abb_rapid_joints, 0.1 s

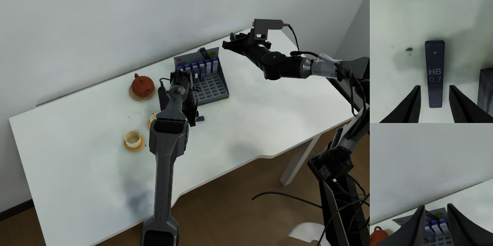R joints 43 87 -60 89 -38 -63, 440 -182 302, 93 -9 -34, -19 -94 -27, 26. L joints -24 137 -111 -9 64 -106, 388 7 30, -5 -17 -99, 95 -31 1, 31. Camera -250 365 1123, 48 -25 -84, -46 -89 0
T_ROB_R: MoveAbsJ [42.6,86.8,-60.1,89.5,-37.7,-63.1], vmax, fine, tool0;
T_ROB_R: g_MoveTo 25.8;
T_ROB_L: MoveAbsJ [-23.7,137.5,-111.0,-9.3,63.5,-105.7], vmax, fine, tool0;
T_ROB_L: g_MoveTo 30.8;

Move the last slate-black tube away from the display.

T_ROB_R: g_MoveTo 24.9;
T_ROB_L: MoveAbsJ [-23.7,137.8,-110.0,-9.4,61.8,-105.6], vmax, fine, tool0;
T_ROB_L: g_MoveTo 30.9;
